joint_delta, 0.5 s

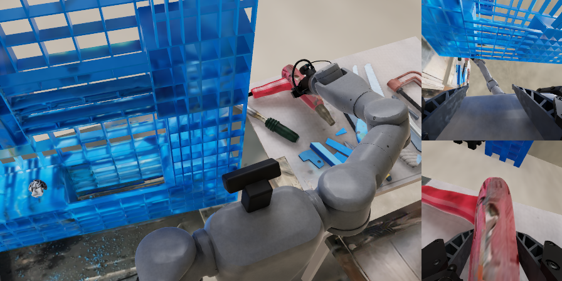R joints -14 -31 -15 -56 82 23 8, 591 -476 52, 63 -5 -77, 15 -97 18, 51. L joints 23 62 59 -139 -83 28 -74, 64 127 271, 57 -81 13, -1 15 99, 82. Camera -310 234 1276, 53 -21 -82, -37 -93 0

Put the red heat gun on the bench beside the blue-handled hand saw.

R496470500529509505486458 L500500500500500500500499
